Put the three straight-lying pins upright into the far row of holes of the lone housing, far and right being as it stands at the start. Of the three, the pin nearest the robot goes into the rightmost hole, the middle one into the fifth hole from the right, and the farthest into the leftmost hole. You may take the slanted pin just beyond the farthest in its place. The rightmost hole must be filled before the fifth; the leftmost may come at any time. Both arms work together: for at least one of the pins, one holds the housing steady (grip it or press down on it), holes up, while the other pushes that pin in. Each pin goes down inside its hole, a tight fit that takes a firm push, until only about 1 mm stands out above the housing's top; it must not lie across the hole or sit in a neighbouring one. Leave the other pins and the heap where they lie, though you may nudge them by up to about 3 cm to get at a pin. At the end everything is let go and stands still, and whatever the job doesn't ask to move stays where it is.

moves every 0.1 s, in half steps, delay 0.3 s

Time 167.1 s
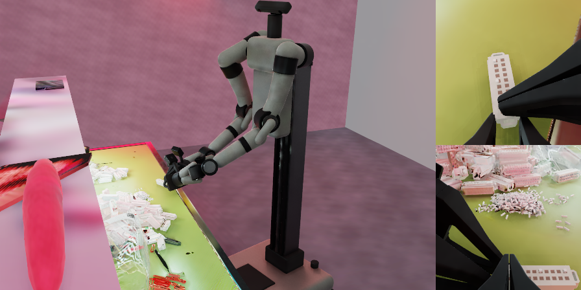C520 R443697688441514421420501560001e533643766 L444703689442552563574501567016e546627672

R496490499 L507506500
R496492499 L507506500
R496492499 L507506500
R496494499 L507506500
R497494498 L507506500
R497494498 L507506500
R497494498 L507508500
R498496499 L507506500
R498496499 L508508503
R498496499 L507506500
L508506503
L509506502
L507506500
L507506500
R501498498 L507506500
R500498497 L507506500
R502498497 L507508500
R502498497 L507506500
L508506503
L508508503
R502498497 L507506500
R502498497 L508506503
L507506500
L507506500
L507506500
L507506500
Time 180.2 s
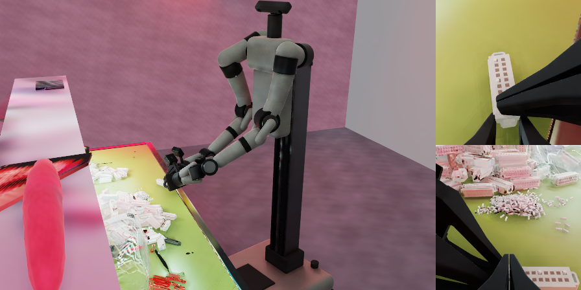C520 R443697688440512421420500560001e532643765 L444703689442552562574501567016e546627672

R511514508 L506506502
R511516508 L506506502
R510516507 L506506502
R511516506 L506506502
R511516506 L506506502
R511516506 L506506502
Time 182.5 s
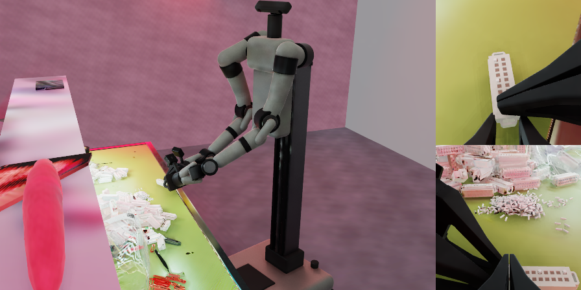C520 R443697688440511421420500560001e532643765 L444703689442552562574501567016e546627672

R514520508 L506506502
R514520508 L506506502
R512520507 L506506502
R512520507 L506506502
R512520507 L506506502
R512520507 L506506502
R513520510 L506506502
R512520507 L506506502
R512520507 L506506502
R514520508502500497510 L506506502
R512520507502500497510 L506506502
R512520507505500496508 L506506502
R514520508505500496500 L506506502
R515520506504498495500 L506506502
R515520506504498495500 L506506502
R514520508504500495500 L506506502
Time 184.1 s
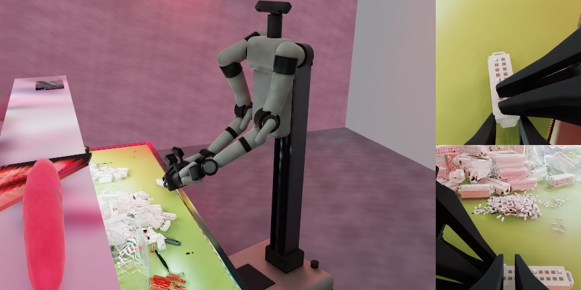C520 R442697689439510421421499561008e532643765 L444703689442552562574501567016e546627672

R504502501511500488500 L506506502
R496484495520500483500 L506506502
R498484493526498482500 L506506502
R498482493526498482500 L506506502
R496478492525498484500 L506506502
R494478491525498484500 L506506502
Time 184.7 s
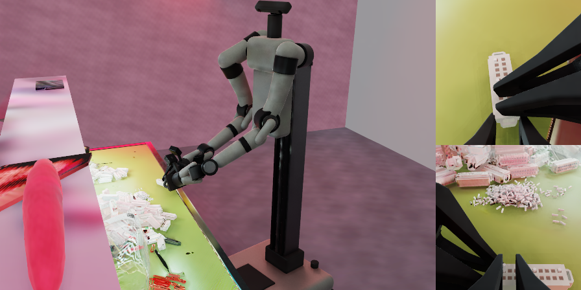C520 R442698689441525423421501561009e534643767 L444703689442552562574501567016e546627672

R493476490521500486500 L506506502
R491474488517500488500 L506506502
R491474488508498496500 L506506502
R491474488 L506506502
R490476490495498506500 L506506502
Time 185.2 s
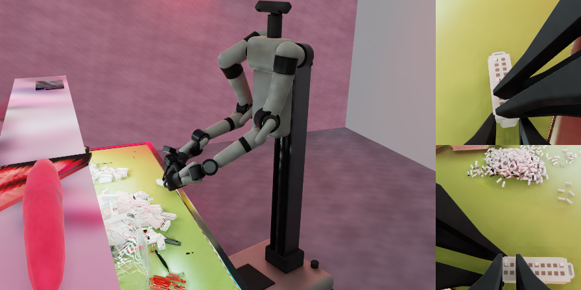C520 R443699689449554433421501561009e534642770 L444703689442552562574501567016e546627672

R490476490495498506500 L506506502
R490476490495500506500 L506506502
R490476490495500506500 L506506502
R492478491 L506506502
R494484495 L506506502
R495490496 L506506502
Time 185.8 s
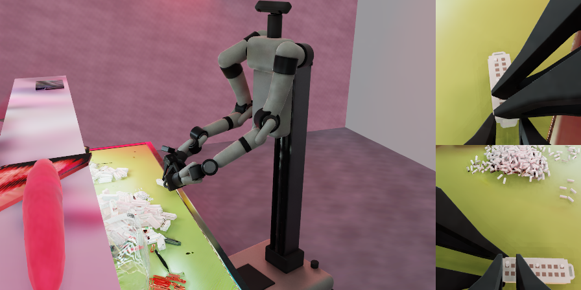C520 R443698688451557434420501560009e532642770 L444703689442552562574501567016e546627672

R497496498 L506506502
R498496499 L506506502
L506506502
L506506502
L506506502
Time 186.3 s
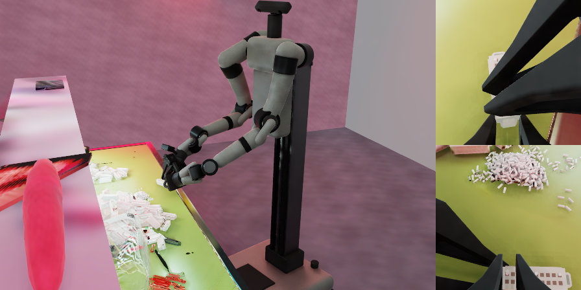C520 R442696688450555433420500560009e532642770 L444703689442552562574501567016e546627672

R500500497500500500495 L506506502
R500502497500500500495 L506506502
R500504497500500500495 L506506502
R500506497 L506506502
R500508497 L506506502
R501506496 L506506502
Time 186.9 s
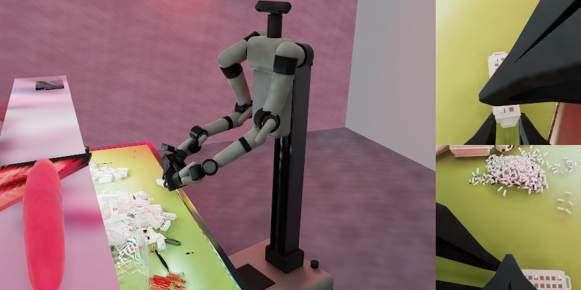C520 R442696687450555433420500560000e532642770 L444703689442552562574501567016e546627672

R501506498501500498504 L506506502
R501508498 L506506502
R502510501 L506506502
R503512502 L506506502
R503510502 L506506502
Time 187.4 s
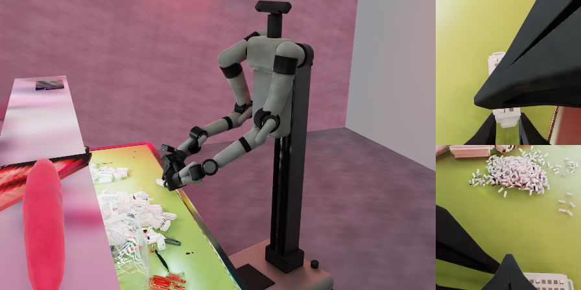C520 R442696686450555433420500560000e531642770 L444703689442552562574501567016e546627672

R505512504 L506506502
R503508502 L506506502
R503508502 L506506502
R502506504 L506506502
R503506502 L506506502
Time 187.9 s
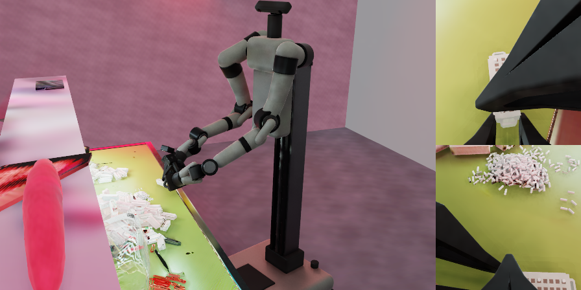C520 R442697686450555433420500560000e531642769 L444703689442552562574501567016e546627672

R502506504 L506506502
R502506504 L506506502
R502506501 L506506502
R502504501 L506506502
R502504501 L506506502
R503504502 L506506502
R502504501 L506506502
L506506502
L506506502
L506506502
L506506502
R503502502 L506506502
R503504502 L506506502
R505504504 L506506502
R505506504 L506506502
R506506505 L506506502
R506508505 L506506502
R506508505 L506506502
R508506503 L506506502
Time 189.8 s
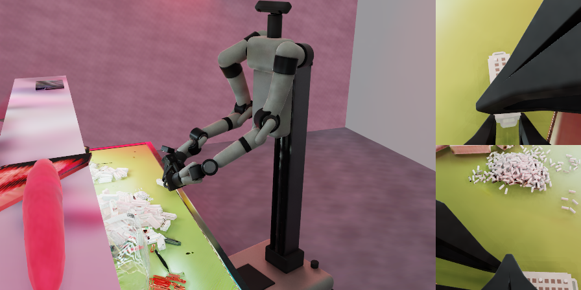C520 R442697686450554433420500560000e531642769 L444703689442552562574501567016e546627672

R508508503 L506506502
R506508505 L506506502
R506506505 L506506502
R506506502 L506506502
R505506504 L506506502
R505506504 L506506502
R505506504 L506506502
R505506504 L506506502
R505504504 L506506502
R505504504 L506506502
R505504504 L506506502
R505504504 L506506502
R505504504 L506506502
R505504504 L506506502
R503504502 L506506502
R503504502 L506506502
R506508505497500500500 L506506502
R507510508 L506506502
R508514506495500504500 L506506502
R510520507493500502500 L506506502
R511524508492500504500 L506506502
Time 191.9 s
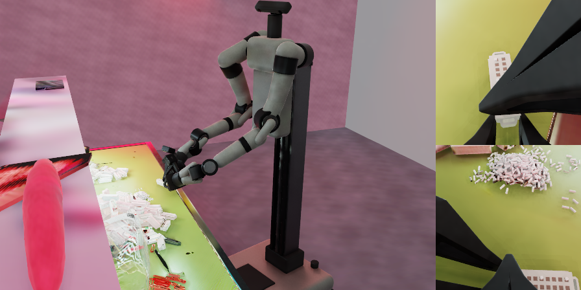C520 R442698686449553432420500560000e532642769 L444703689442552562574501567016e546627672

R513530512493500502500 L506506502
R515536514494500501500 L505504504
R516542515498500499500 L506506502
R520550517501498496500 L504506501
R521558518504498495500 L506506502
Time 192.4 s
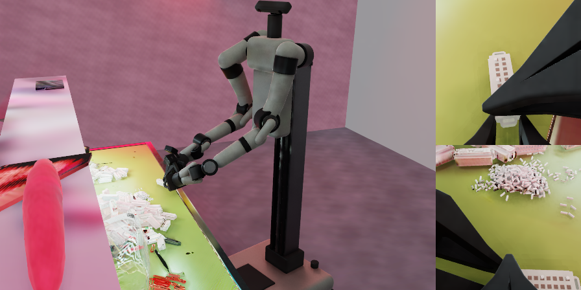C520 R442698687445542428420499560000e534642770 L444703689442552562574501567016e546627672

R521556518506500492500 L505506504
R521556518511500488500 L506506502
R521556518512500487500 L505506504
R521556518512500487500 L506506502
R521554518511500488500 L506506502
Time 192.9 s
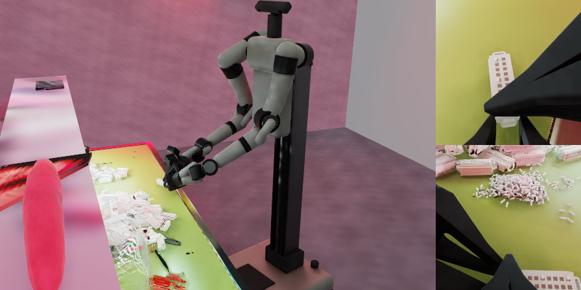C520 R442698687443534425420499560000e534643769 L444703689442552562574501568016e546627672

R521554518511500488500 L506504502
R515536514511498488500 L506504502
R510518507511498488500 L504504501
R510518507510498490500 L504504501
R510520507508498493500 L504504501
R511520508506498495500 L506506502
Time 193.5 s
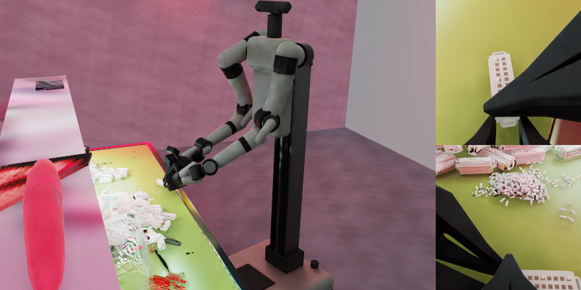C520 R442698687444536426420500560000e534643769 L444703689442553562574501568016e546627672

R510520510505498496500 L506504502
R508520509505498496500 L506506502
R511520508505498496500 L504506501
R511520508505498496500 L506506502
R511520508505498496500 L506504502
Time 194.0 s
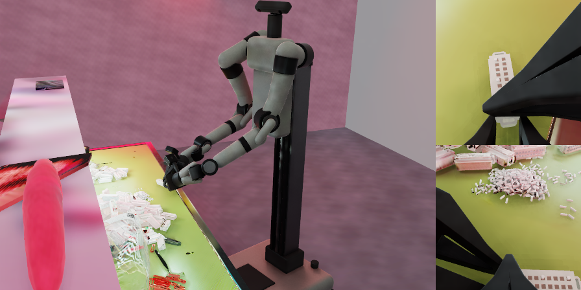C520 R442698687444539426420500560000e534642769 L444703689442553562574501568016e546627672

R510520510505498496500 L506506502
R510520510505498496500 L506504499
R510520507505498496500 L506506502
R511520508505498496500 L506506499
R511520508505498496500 L504506501
R508520509505498496500 L506506502
R516536515505498496500 L506506502
R521548518505498496500 L506506502
R526558522506498495500 L506506502
R525558524509500492500 L506506502
R524558521511500488500 L506506502
R523558522511500488500 L506506502
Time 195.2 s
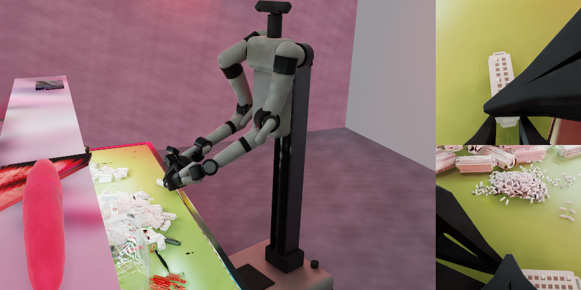C520 R442698687444535425420499560000e534642769 L444703689442552562574501568016e546627672

R523558522511500488500 L506506502
R523558522511500488500 L506504502
R523558522512500487500 L506506502
R523558522512500487500 L504504501
R526558522512500487500 L506504499
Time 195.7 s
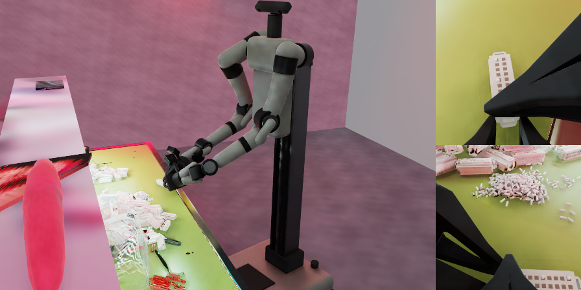C520 R442698687443534425420499560000e534643769 L444703689442552562574501568016e546627672

R526558522512500487500 L507506500
R526558522512500487500 L507506500
R526558522512500487500 L507506500 B500500494
R519538515512500487500 L507506500 B500500493
R511518508513500487500 L507506500 B500500492
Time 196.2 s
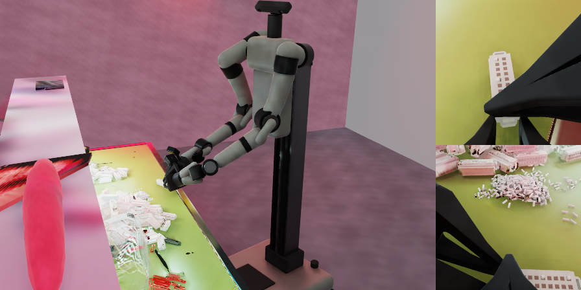C520 R443698686444534425420499560000e534643768 L444703688441552562573501568016e546627672

R510518510510498490500 L507506500 B500500491
R509520512506498495500 L508506499 B500500492
R511520509505498496500 L507506500
R510520510505498496500 L506506502
R509520512505500496500 L506506502
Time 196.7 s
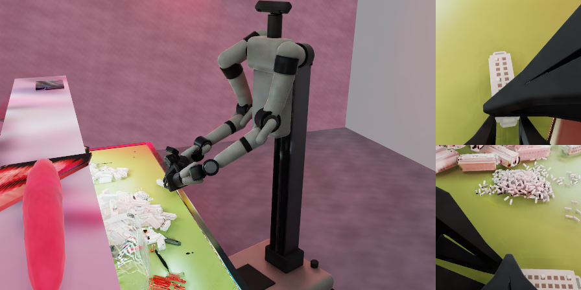C520 R443698686445538426420500560000e534642769 L444703688441552562573501569016e546627672

R509518512505500496500 L505506504
R509520512505500496500 L505504504
R510520510505498496500 L505506504
R510520510505498496500 L505504504
R509520512505500496500 L506506505
R509520512505500496500 L505504504
R509520512505500496500 L505504504
R509520512505498496500 L505504504
R514536515505498496500 L505504504
R518548519505500496500 L505504504
R520558523506500495500 L505504504
R520558523509500492500 L505504504
R520556523511500488500 L504504505
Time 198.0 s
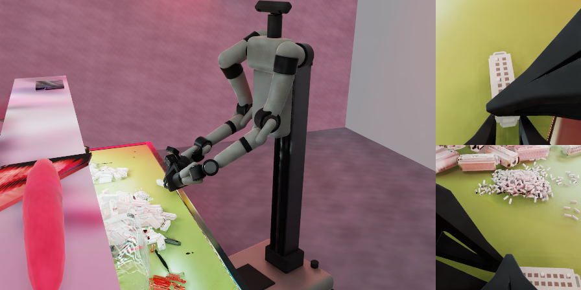C520 R443698686445537425420500560000e534642769 L444703688442553562573501568016e546627672

R520556523512500487500 L504504505
R520556523512500487500 L504504505
R520556523512500487500 L504504505
R520556523512500487500 L504504505
R520556523512500487500 L504504505
R520556523512500487500 L504504505
R520556523512500487500 L504504505
R512536517512500487500 L504504505
R504516511512500487500 L504504505
R506518512510500490500 L504504505
R506518512506500495500 L504504505
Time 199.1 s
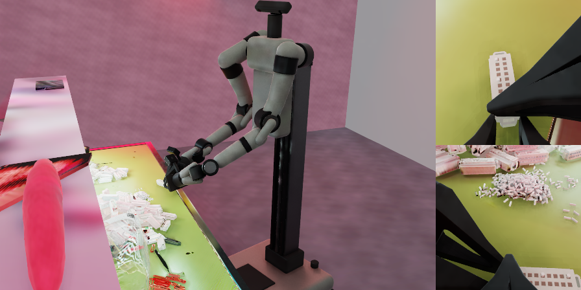C520 R443698686444535425420500560000e534642769 L444703688442553562573501568016e546627672

R506518512505500496500 L504504505
R506518512505500496500 L504506505
R506518512505500496500 L504504505
R506518512505500496500 L505504506
R506518512505500496500 L505506506
R506520512505500496500 L504504505
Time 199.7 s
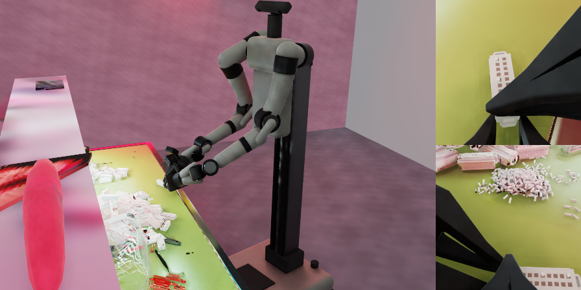C520 R443698686445539426420501560000e534642769 L444703688442553562573501568016e546627672

R506520512505500496500 L504504505
R506518512505500496500 L504504505
R506518512505500496500 L504504505
R506520512505500496500 L505504506
R506518512505500496500 L504504505
R504512508505500496500 L504504505
R502506504505500496500 L504504505
R499498502 L505504506
R498492499 L504506505
R498488499 L504504505
R496486499 L505506506
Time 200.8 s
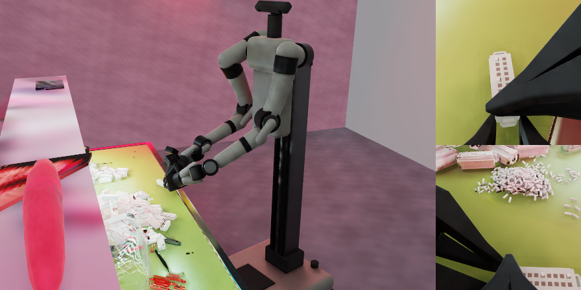C520 R443698686445540426420501560000e534642769 L444703688442553562573501568016e546627672

R488486503 L505504504
R481484506 L504504505
R478484506 L504504505
R474484508 L505506504
R471484508 L504504505
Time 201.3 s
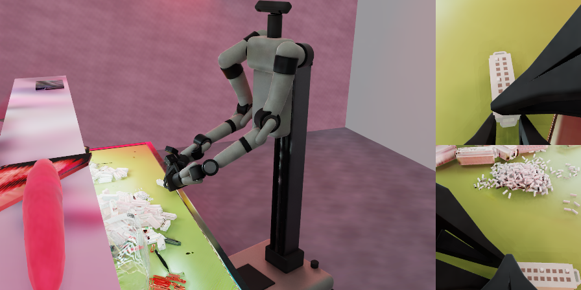C520 R443698687446543427420502560000e534642769 L444703688442553562573501568016e546627672

R470484510 L505504506
R472486507 L505504504
R472486507 L505504504
R474486505 L505504504
R474486505 L506506505
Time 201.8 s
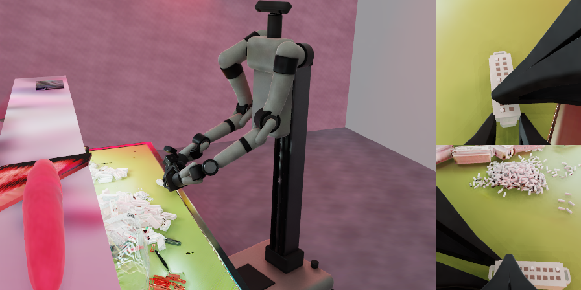C520 R442698688447543427420502559000e533642770 L444703688442553562573501568016e546627672

R476486505 L505506504
R476486505 L505504504
R478486506 L505506506
R479486504 L506506505
R478486503 L505504506
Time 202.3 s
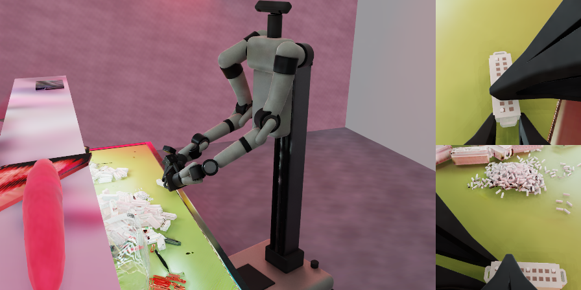C520 R441698688448543426419503559000e533642770 L444703688442553562573501568016e546627672

R483488502 L506504505
R494488495 L506506505
R495488494 L505506504
R495490494 L506506505
R496492495 L505506506
R498492496 L505504504
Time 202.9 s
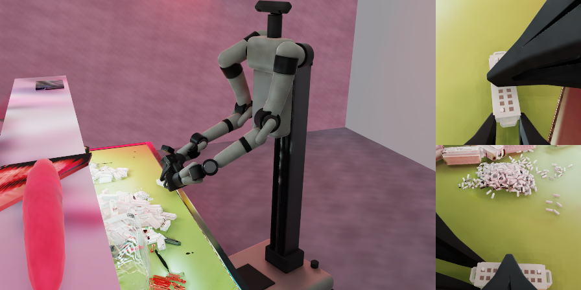C520 R439698690447543427420502560000e532642770 L444703688442553562573501568016e546627672

R501496496 L506506505
R502496497 L505506504
L506506505
L505506506
L505504504
L505504504
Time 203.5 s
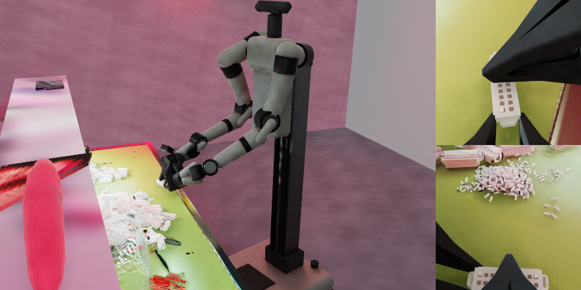C520 R438697689446542427420501560000e532642770 L444703688442553562573501568016e546627672

R500502500 L506506505
R500504500 L505506504
R500506500 L505504504
R502508501 L505506506
R503512502 L506504505
R503510502 L506506505
R506516505 L505504504
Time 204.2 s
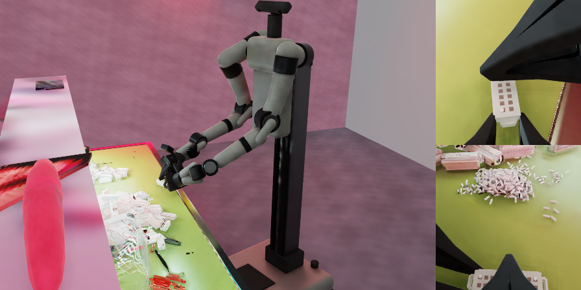C520 R438697689446542427420501560000e532642770 L444703688442553562573501568016e546627672

R508520506 L505504504
R511526508 L506506505
R513532510 L505504504
R516540512 L506504505
R518548516505500494500 L504504505
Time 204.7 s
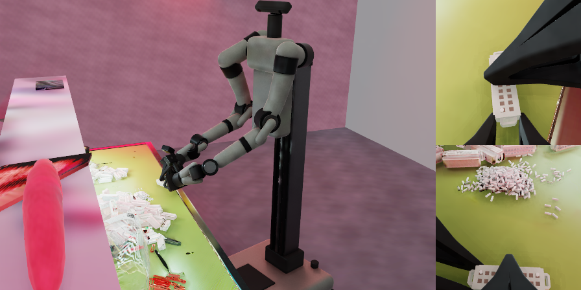C520 R439698689446540426419500559000e532642770 L444703688442553562573501568016e546627672

R521552518506500492500 L505504506
R522554521507500490500 L505506506
R523554522508500489500 L505504506
R523554522508500489500 L505504506
R523554522508502489500 L505504506
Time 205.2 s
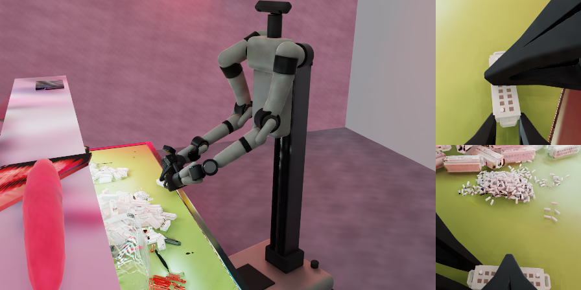C520 R439698689444536425419499559000e531642770 L444703688442553562573501568016e546627672

R523554522511502488500 L505504506
R523554522510500487500 L505504506
R523554522510500487500 L505504506
R518536516510500487500 L505504506
R509520512510502487500 L505504506
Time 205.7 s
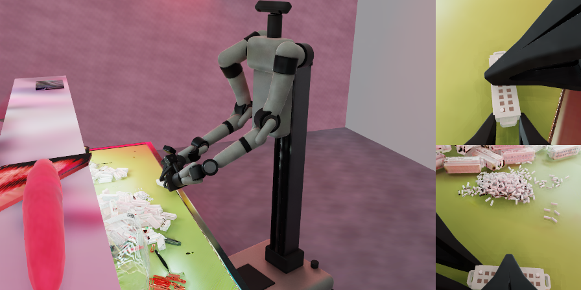C520 R439698689444535425419499559000e531642769 L444703688442553562573501568016e546627672

R510520513508500489500 L505504506
R512522511505500494500 L505504506
R512522511504500495500 L505504506
R513522510504500495500 L505504506
R512522511504500495500 L505504506
R512522511504500495500 L505504506
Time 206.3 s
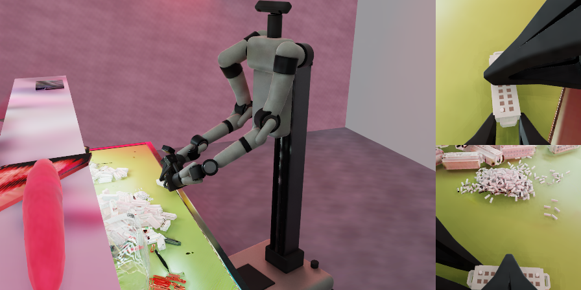C520 R438698689445539426420500560000e532642770 L444703688442553562573501568016e546627672

R513520510504500495500 L505504506
R513520510504500495500 L505504506
R510520510 L505504506
R510520510 L505504506
R511520508 L505504506
R511520508 L505504506
R510520510 L505504506
R511520508504500495500 L505504506
R510520510504500495500 L505504506
R510520510 L505504506
R508512506 L505502506
R503504502 L505498506
R500496500 L502496507
R495488496 L502494507
R495478496 L501494506
R495470496 L501494506
R499462504 L499494504503502502518
R503454510 L499494504503502500518
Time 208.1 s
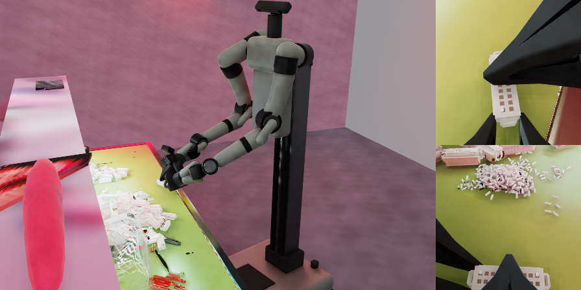C520 R439698690446542427420501560000e532642770 L445703688442554562573500568016e547628672

R506454515 L498488503503502502512
R500500500500500500500 L500500500500500500500
R500500500 L500500500 B500500500
R495486496
R490466490495500506500
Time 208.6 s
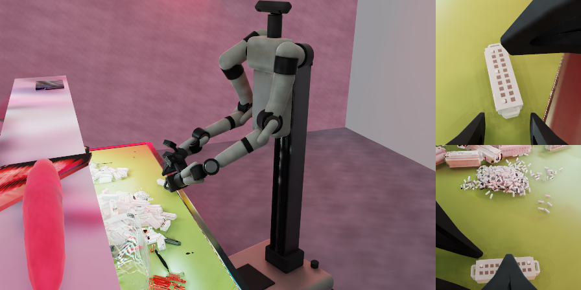C520 R441695694446544428420501560000e536642774 L446704688443554562573500568031e548628672

R490468490
R488458489496498505500
R495450496496498505500 L501496496
R502452507 L503494492
R508456516 L510488487
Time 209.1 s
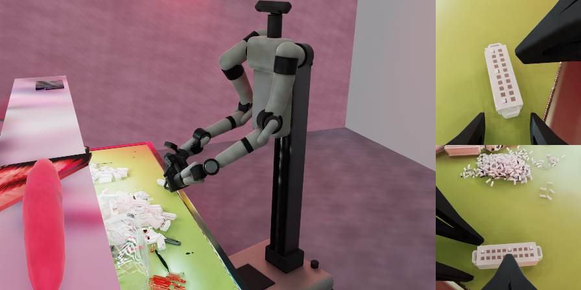C520 R442695695447546429420501560000e537641775 L446704688443554562573500568032e549628671

R514458518 L513484482
R517458518 L514478478
R517458518495498504500 L511472478
R515460516495498504540 L510458477502500504540
R514462511496498502540 L507450480502500507540
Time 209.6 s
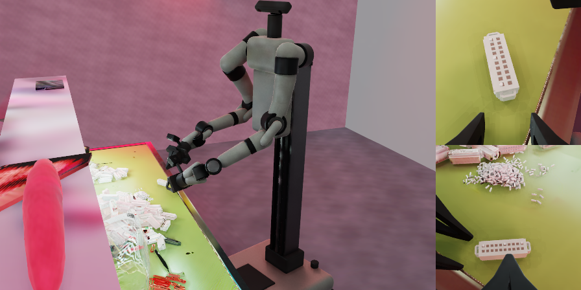C520 R445688700446546429421500561000e541640780 L449704686444556561573499568032e553629670

R509466504496498502540e500490527 L498446486501502508540
R500472497495498504540e488492523 L490448493502502507524
R492478494496500505540 L487448498504502508512
R489478492496500505532 L486450499503502510500
R490478490496500505515 L487456500503502510500
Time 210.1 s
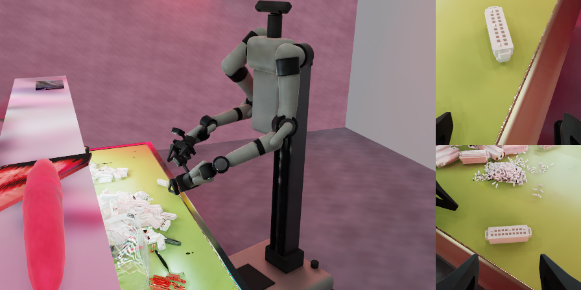C520 R450684705447546428420501560051e546638786 L456701679445558560573498569082e562630665

R490478490496500505505 L486456502503502510500
R490478490496500505500e480496513 L485454504504504508500
R490482493e478496516 L482454504504504508500
R495488494 L480456503503502510500
R501494496 L478458506503502510500
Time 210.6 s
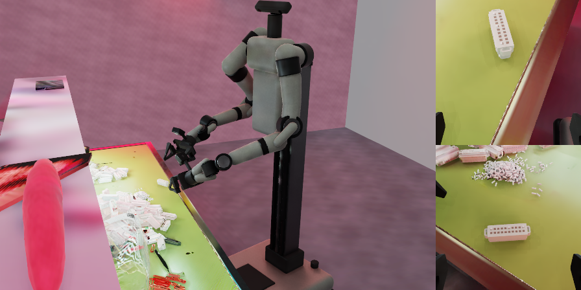C520 R450684705447546429420501560089e545637788 L459697677445558560572498569089e566630663

L477462508503502510500
L477464510503502510500
L477464510503502510500
L474464511503502510500
L474466511503502510500
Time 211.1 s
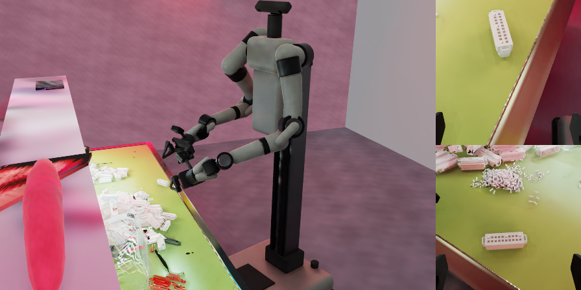C520 R449682705446544428420500560089e543637789 L459696676445558560572497569089e568630662

L481472508502502507500
L486480505
L492488501
L496494499
hold
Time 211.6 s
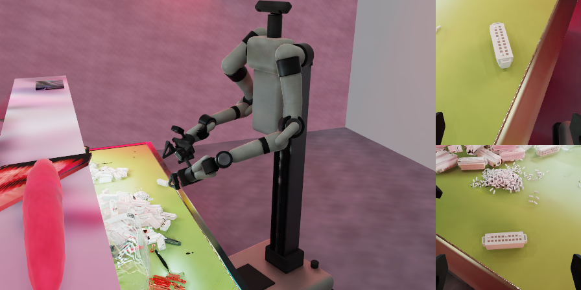C520 R449682705446544428420500560089e542637790 L458693677444556561573498569089e568630662

hold
hold
hold
hold
hold
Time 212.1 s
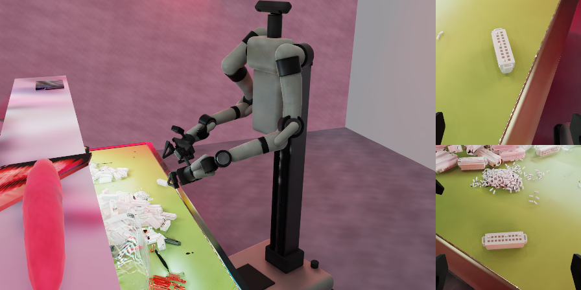C520 R449682705446544428420500560089e542637790 L457692677444555561573498568089e567629662

hold
hold
hold
hold
hold
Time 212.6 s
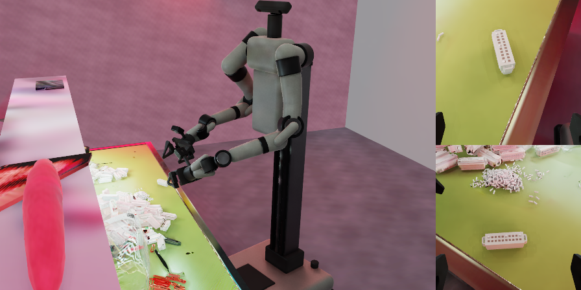C520 R449682705446544428420500560089e542637790 L457692677444555562573498568089e567629662

hold
hold
hold
hold
hold
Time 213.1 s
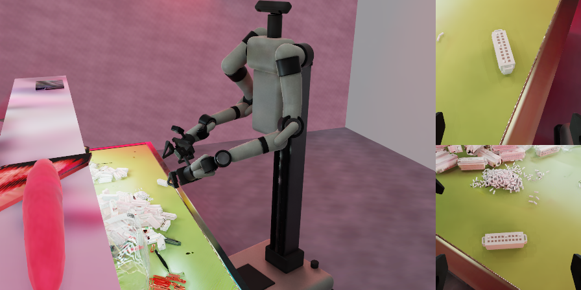C520 R449682705446544428420500560089e542637790 L457692677444555562573498568089e567629662

done
